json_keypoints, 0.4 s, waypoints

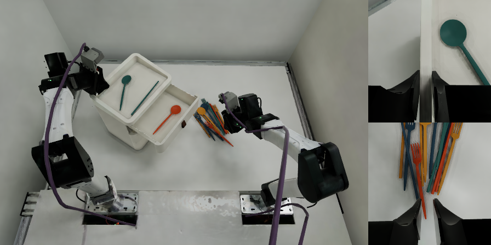R 307 -164 104, 53 39 -76, 61 -79 2, 15. L 392 333 266, 71 -48 -52, -55 -83 2, 16. Camera -182 37 964, 50 -1 -87, 0 -100 2
{"right": {"points": [244.0, -210.9, 194.9, 296.5, -150.7, 103.6, 317.9, -178.1, 104.5]}, "left": {"points": [307.6, 390.6, 329.0, 382.3, 318.0, 266.8, 402.2, 347.8, 266.2]}}

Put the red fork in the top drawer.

{"right": {"points": [235.8, -223.9, 141.1, 279.1, -160.3, 47.4, 303.9, -184.8, 48.7]}, "left": {"points": [307.8, 390.6, 328.8, 387.0, 324.6, 266.6, 398.1, 341.3, 266.3]}}
